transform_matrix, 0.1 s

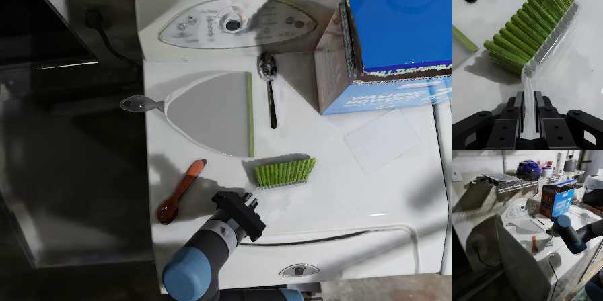R 395 17 34, 42 -43 -80, -75 -66 -3, 10. Camera 378 64 928, 15 0 -99, -6 -100 0
matrix: 0.517 -0.748 0.416 0.395 -0.613 -0.663 -0.429 0.017 0.597 -0.034 -0.802 0.034; gripper: 0.010

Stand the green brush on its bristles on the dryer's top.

matrix: 0.598 -0.723 0.345 0.396 -0.568 -0.686 -0.454 0.010 0.565 0.075 -0.822 0.062; gripper: 0.000
